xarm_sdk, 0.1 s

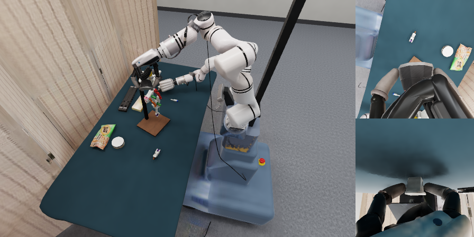R 540 -339 19, 61 -47 -64, 61 79 1, 32, tips 14 94 121, 4 123 151, -8 77 94, -25 82 78, -43 76 77. L 393 237 551, 2 7 -100, 95 30 4, 50, tips 22 90 125, 44 132 144, 34 76 79, 51 74 70, 61 81 51. Camera 133 785 1053, 15 -63 -76, -97 -24 0
right.set_servo_cartesian([539.8, -339.2, 18.9, 179.5, 50.2, 142.0])
right.set_gripper_position(261)
right.move_thumb(13.6, 93.5, 121.5)
right.move_index(4.5, 123.4, 150.8)
right.move_middle(-8.0, 77.4, 93.8)
right.move_ring(-24.7, 81.6, 77.5)
right.move_little(-43.2, 75.6, 77.1)
left.set_servo_cartesian([392.9, 236.8, 551.3, 177.6, -3.6, 107.8])
left.set_gripper_position(429)
left.move_thumb(22.4, 89.7, 125.1)
left.move_index(44.4, 132.2, 144.3)
left.move_middle(34.2, 75.6, 78.7)
left.move_ring(50.9, 74.4, 69.8)
left.move_little(60.8, 80.5, 51.3)

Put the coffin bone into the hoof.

right.set_servo_cartesian([540.0, -338.9, 15.9, 180.1, 50.5, 142.9])
right.set_gripper_position(0)
right.move_thumb(13.9, 95.3, 117.3)
right.move_index(4.5, 118.8, 149.6)
right.move_little(-43.2, 75.6, 77.0)
left.set_servo_cartesian([392.7, 236.7, 551.2, 177.6, -3.6, 107.8])
left.set_gripper_position(0)
left.move_thumb(22.4, 89.6, 125.2)
left.move_index(44.4, 132.1, 144.3)
left.move_middle(34.2, 75.6, 78.6)
